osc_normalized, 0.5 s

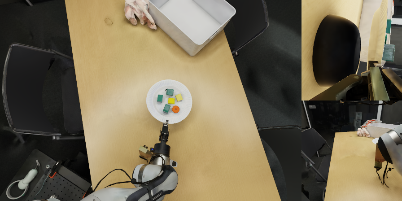R 697 -247 108, 90 37 -24, 21 11 97, 2. Camera 569 -243 1078, 18 12 -98, 54 -84 0

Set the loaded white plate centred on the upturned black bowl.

[0.053, -0.064, -0.002, 0.001, 0.004, 0.001, 1.00]
